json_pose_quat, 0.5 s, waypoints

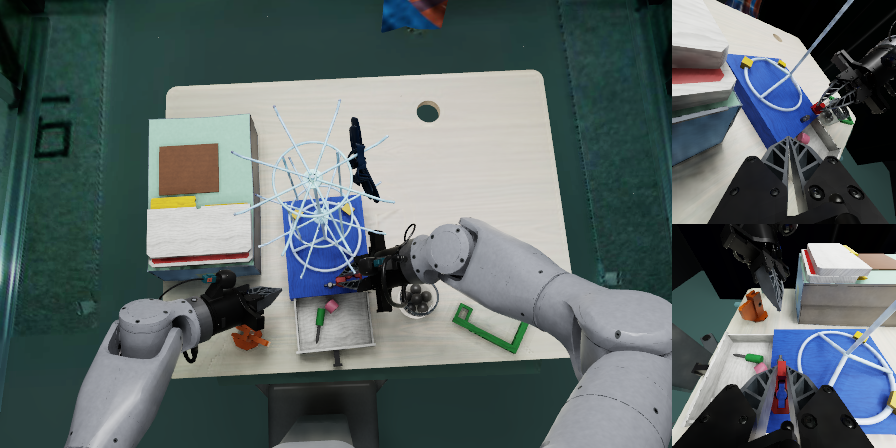R 303 -59 88, -3 74 -67, 100 4 0, 9. L 282 62 83, 31 -75 -59, -51 -65 56, 0. Camera 149 -38 1163, 23 -1 -97, -5 -100 0
{"right": {"position": [0.303, -0.059, 0.088], "rotation": [0.295, -0.634, -0.658, -0.280], "gripper": 0.009}, "left": {"position": [0.282, 0.062, 0.083], "rotation": [0.375, 0.872, -0.180, 0.258], "gripper": 0.000}}

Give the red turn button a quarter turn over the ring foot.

{"right": {"position": [0.301, -0.042, 0.091], "rotation": [0.296, -0.629, -0.663, -0.278], "gripper": 0.000}, "left": {"position": [0.283, 0.062, 0.083]}}
